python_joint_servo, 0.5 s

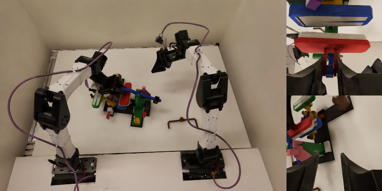R joints 9 123 111 -53 -58 -26, 436 -97 186, 8 88 -47, 79 -35 -51, 40. L joints -20 107 89 -65 32 -101, 317 65 164, -9 -53 -85, 98 -18 1, 22. Camera -169 -24 945, 51 -1 -86, -4 -100 -1
right.servo_j([0.160, 2.144, 1.939, -0.919, -1.019, -0.445])
right.gripper.move(0.040)
left.servo_j([-0.351, 1.871, 1.559, -1.142, 0.554, -1.770])
left.gripper.move(0.022)

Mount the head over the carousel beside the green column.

left.servo_j([-0.430, 1.898, 1.697, -1.283, 0.305, -1.836])
left.gripper.move(0.008)
